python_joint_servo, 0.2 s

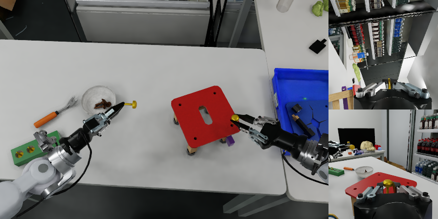R joints 27 17 -93 97 76 22 -30, 513 -169 185, 48 85 -20, 87 -49 0, 21. L joints 43 -19 23 -108 -137 4 33, 509 158 234, 68 -71 18, -26 0 97, 5. Camera 167 14 896, 45 3 -89, 7 -100 0
right.servo_j([0.464, 0.291, -1.617, 1.691, 1.318, 0.381, -0.518])
right.gripper.move(0.021)
left.servo_j([0.743, -0.324, 0.403, -1.886, -2.387, 0.063, 0.578])
left.gripper.move(0.005)

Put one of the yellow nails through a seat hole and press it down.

right.servo_j([0.446, 0.301, -1.618, 1.677, 1.315, 0.400, -0.514])
right.gripper.move(0.000)
left.gripper.move(0.000)
